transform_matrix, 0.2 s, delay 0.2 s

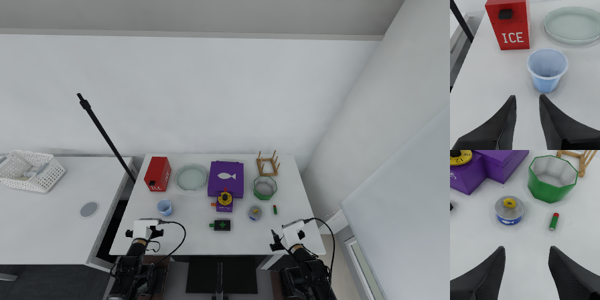R 160 -249 130, 74 20 -64, 35 -93 11, 44. L 194 316 115, 83 10 -55, 7 -100 -7, 23. Camera -96 -5 934, 66 -1 -75, 1 -100 2
right matrix: 0.568 0.351 0.745 0.160 0.308 -0.930 0.203 -0.249 0.764 0.114 -0.635 0.130; gripper: 0.044
left matrix: 0.553 0.066 0.830 0.194 -0.026 -0.995 0.096 0.316 0.833 -0.074 -0.549 0.115; gripper: 0.023

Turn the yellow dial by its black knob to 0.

right matrix: 0.552 0.747 0.372 0.211 0.695 -0.658 0.290 -0.186 0.462 0.098 -0.882 0.170
left matrix: 0.552 0.152 0.820 0.308 0.024 -0.986 0.166 0.349 0.834 -0.072 -0.548 0.125; gripper: 0.006
